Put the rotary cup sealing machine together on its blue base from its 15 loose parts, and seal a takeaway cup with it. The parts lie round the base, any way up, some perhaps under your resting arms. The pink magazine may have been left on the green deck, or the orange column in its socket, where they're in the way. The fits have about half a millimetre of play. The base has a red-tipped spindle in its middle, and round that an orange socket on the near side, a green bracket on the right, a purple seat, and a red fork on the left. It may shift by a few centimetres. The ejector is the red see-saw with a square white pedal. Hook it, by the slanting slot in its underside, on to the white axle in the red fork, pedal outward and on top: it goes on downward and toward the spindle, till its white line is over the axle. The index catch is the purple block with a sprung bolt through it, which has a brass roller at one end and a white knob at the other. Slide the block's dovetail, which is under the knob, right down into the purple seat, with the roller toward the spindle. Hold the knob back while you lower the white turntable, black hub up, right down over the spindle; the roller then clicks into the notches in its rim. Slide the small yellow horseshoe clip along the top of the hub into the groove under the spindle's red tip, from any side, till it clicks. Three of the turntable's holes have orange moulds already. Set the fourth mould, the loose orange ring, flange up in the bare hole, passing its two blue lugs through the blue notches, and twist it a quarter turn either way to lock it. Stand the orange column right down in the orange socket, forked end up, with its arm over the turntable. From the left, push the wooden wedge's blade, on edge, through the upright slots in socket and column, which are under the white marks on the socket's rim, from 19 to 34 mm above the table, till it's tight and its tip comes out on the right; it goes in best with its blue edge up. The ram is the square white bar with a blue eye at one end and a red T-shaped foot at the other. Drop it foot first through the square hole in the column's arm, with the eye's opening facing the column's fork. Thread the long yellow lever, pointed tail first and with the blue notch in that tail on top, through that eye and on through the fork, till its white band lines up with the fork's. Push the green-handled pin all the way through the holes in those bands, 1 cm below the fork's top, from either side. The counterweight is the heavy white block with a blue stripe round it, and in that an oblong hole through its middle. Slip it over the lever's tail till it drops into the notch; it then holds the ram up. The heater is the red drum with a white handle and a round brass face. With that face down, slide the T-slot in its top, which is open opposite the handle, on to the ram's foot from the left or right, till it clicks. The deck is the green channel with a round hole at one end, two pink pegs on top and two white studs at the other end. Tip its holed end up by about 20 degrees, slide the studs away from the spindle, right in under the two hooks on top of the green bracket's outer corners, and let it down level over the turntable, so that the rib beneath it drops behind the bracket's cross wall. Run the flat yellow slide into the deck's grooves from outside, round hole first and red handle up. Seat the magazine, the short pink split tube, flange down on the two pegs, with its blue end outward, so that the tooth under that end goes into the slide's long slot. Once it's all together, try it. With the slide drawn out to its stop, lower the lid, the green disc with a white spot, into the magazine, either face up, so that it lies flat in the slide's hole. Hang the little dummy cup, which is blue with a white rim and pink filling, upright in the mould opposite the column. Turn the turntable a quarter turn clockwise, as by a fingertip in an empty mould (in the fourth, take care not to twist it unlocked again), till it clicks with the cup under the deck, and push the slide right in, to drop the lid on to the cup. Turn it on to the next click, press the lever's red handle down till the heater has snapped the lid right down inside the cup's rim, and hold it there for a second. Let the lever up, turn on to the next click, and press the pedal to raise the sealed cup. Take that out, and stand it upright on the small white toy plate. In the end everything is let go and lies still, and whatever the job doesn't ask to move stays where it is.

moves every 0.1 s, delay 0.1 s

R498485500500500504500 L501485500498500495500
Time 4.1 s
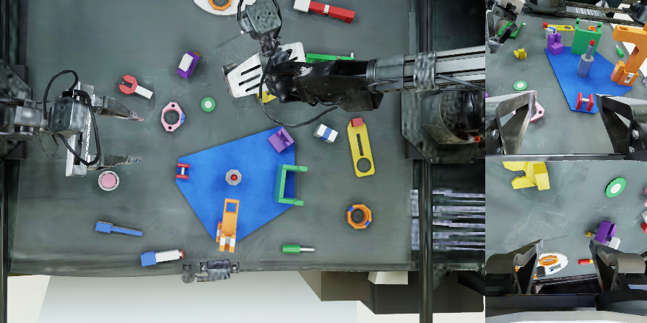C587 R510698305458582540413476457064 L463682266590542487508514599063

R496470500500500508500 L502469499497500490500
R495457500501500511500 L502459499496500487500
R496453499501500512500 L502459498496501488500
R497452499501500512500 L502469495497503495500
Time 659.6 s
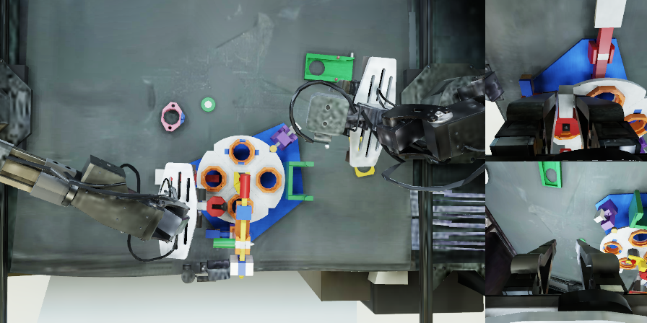C587 R541663279462586535490534406027 L490689234524597503495504400013

R471505477506491512494 L492499498
R473505476505491511500 L494498499
R475505472503490511493 L494497499
R477506469503489510493 L494498499
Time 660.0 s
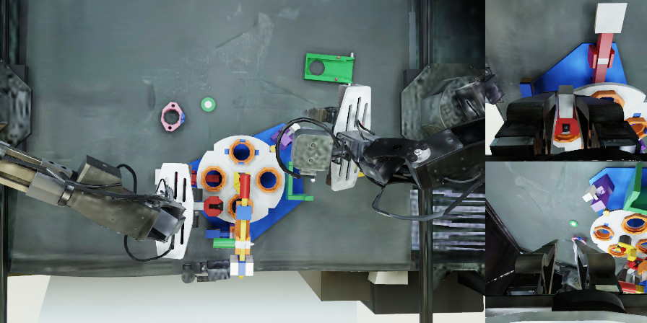C587 R530665270447577535495539408018 L489690233525597503495504400013

R479506468502488510500 L495497499
R482507466501488509495 L495498499
R484506463500488509495 L495497499
R487507463500488508500 L495498499
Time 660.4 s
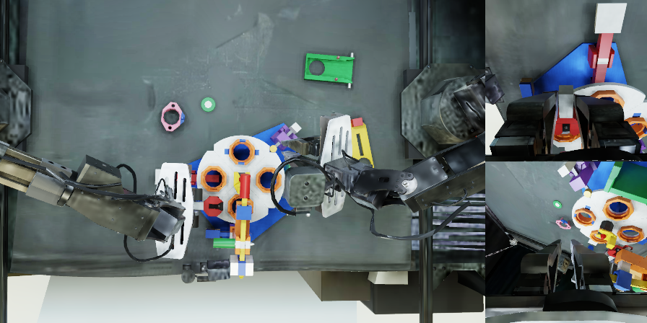C587 R523668258435571528504540408010 L489690234525597503495504400013

R490507461500486507500 L495498499
R493508461499486507500 L496498498
R495507463499487506500 L497499498
R498504474499491504500 L498500500
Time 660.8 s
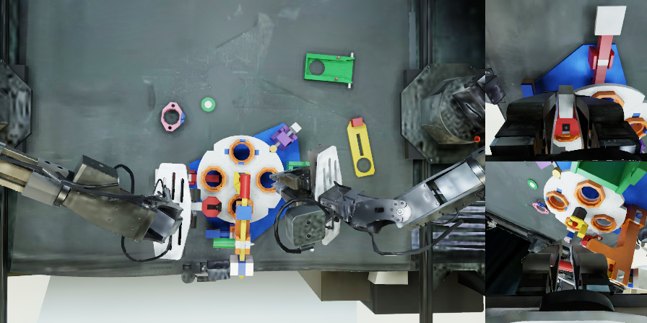C587 R520672246427566518514539409010 L488689233525597503495504400013

R499503479499493503490
R500503482499494503490
R502503482499494502500
R502502484499495502500
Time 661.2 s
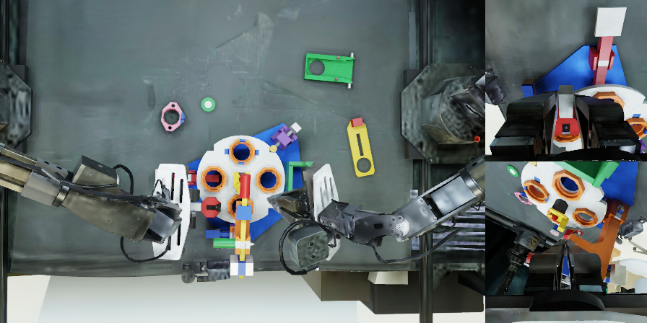C587 R520674237424564510522539410000 L488689233525597503495504400013

R502501487499496502500
R502500490499496502500
R502499491499496502500
R501500492499497501500
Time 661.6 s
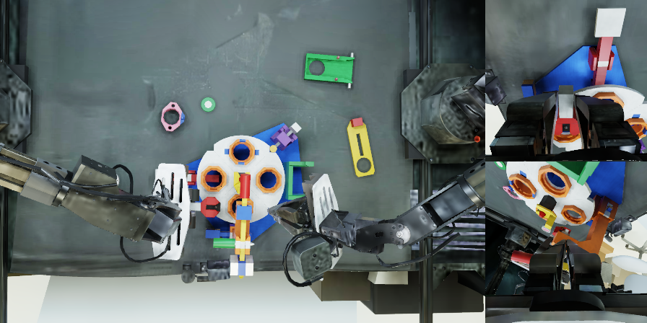C587 R520675233423564506525539411000 L488689233525597503495504400013

R502500491499497501500
R502499492499497502500
R501497495
R501497498
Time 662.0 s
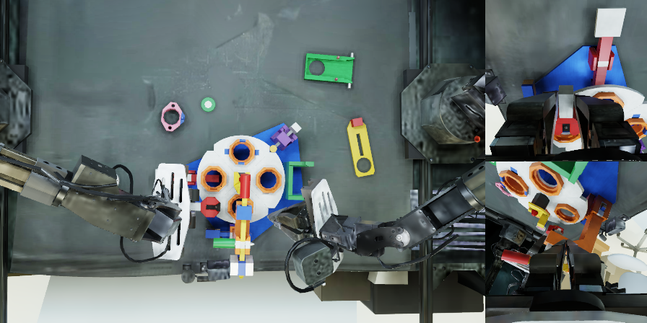C587 R520677231423563503528538412000 L488689233525597503495504400013

R501497500
R501497500
R501496500
R501496500
R501496500
R501496500
R501496500
R501496500
R501497500
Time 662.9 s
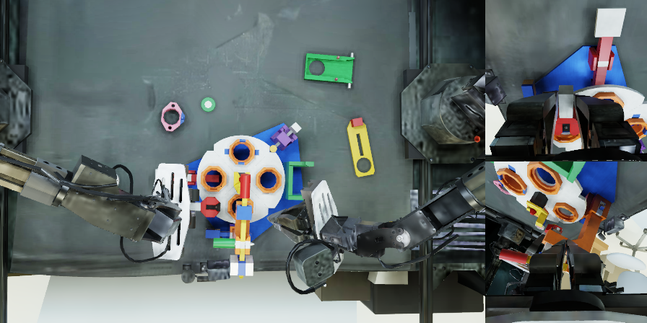C587 R520677230422563503528538412000 L488689233525597503495504400013

R501497500
hold
hold
hold
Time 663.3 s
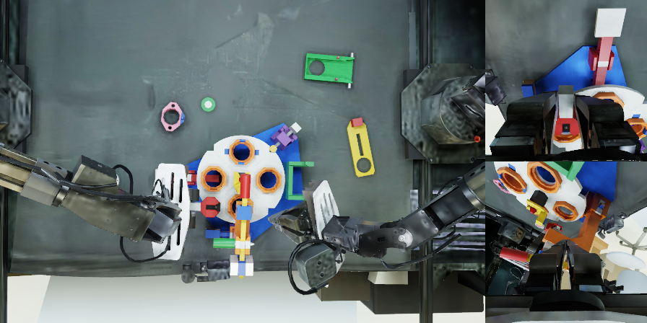C587 R520676230422562502528538412000 L488689233525597503495504400013

hold
R496500501 L502500500
R492501501 L504499500
R489502501 L508498500
R485502502 L510498499
R488500501 L509499499
R488500501 L508500500
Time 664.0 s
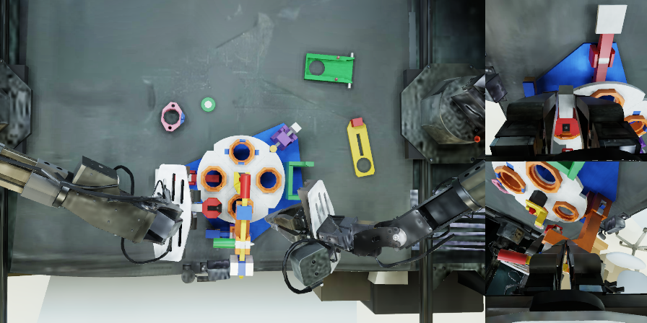C587 R518677230422563502528538412000 L489688233525597503495504400013

R488499500 L509501501500499499490
R487499500 L509501501
R487499501 L508501501
R487498501 L508501501
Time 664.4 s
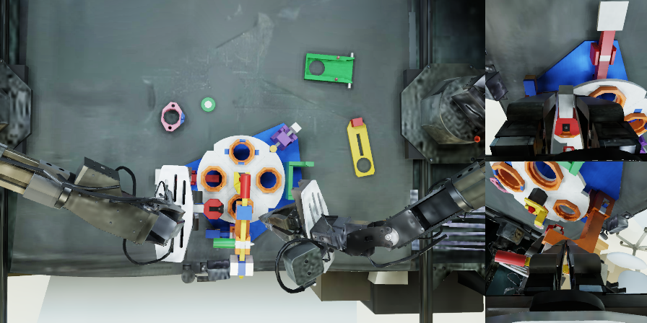C587 R516678230422563502528538412000 L489688232525597502495504400013

R487498501 L506502502
R490499500 L506502502
R492498501 L506502502
R494498500 L506502502
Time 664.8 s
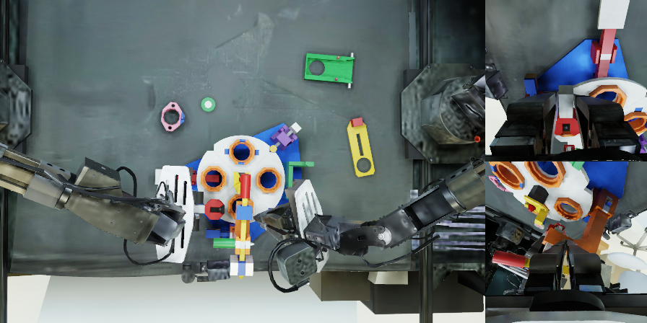C587 R514678230422563502528538412000 L490688232526597502495504400013

R494498500 L506502502
R495498501 L506502502
R495497501 L505501503
R494497501 L503501502
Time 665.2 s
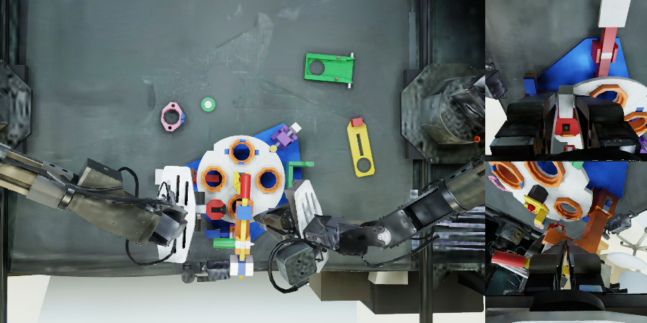C587 R514678230422563502528538412000 L490688232525597503495504400013

R495497501 L503500502
R495497501 L503500502
R495497501 L503500502
R495497501 L502501502
R495497501 L502501502
R495498501 L502501502
R497500501 L503500502
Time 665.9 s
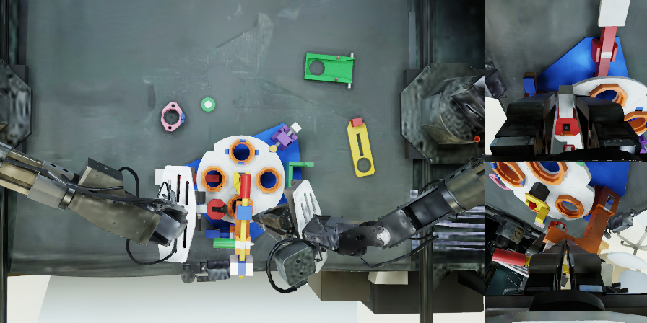C587 R513677230422563502528538412000 L490688232526597503495504400013

L502500502
L502500501
L502500501
L502500501
L502500501
L502500501
L502500502
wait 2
